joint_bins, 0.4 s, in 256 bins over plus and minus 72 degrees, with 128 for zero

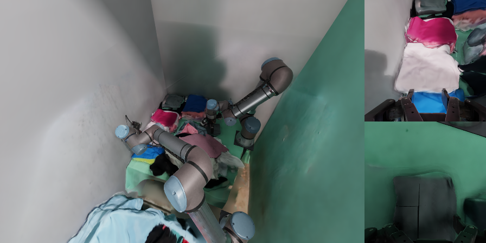R joints -65 -82 -146 -49 93 8, 292 -337 18, -13 -1 -99, -30 95 3, 88. L joints 66 -51 70 -123 -118 -119, 733 31 167, 2 -51 -86, -100 -4 1, 55. Camera 233 546 1101, 24 -61 -75, -93 -36 0

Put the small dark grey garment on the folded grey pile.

127 131 129 124 128 127 114 128 128 128 128 128 128 161
